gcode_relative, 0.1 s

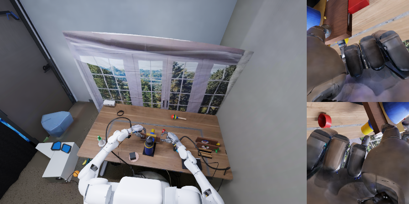R 527 -117 147, 12 76 -64, -99 16 0, 31, tips -45 -148 227, -42 -187 226, -17 -148 123, 4 -150 118, 19 -160 112. L 553 49 132, -5 -40 -91, 98 -18 2, 9, tips -63 150 220, -64 169 221, -34 144 124, -13 145 122, 3 152 113. Camera -98 -29 1280, 69 1 -72, 5 -100 4

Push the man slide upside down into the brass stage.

T1 G91 G1 X0.0 Y0.0 Z0.0 A0.0 B0.0 C0.0 S33.0
T2 G91 G1 X0.0 Y0.0 Z0.0 A0.0 B0.0 C0.0 S20.0
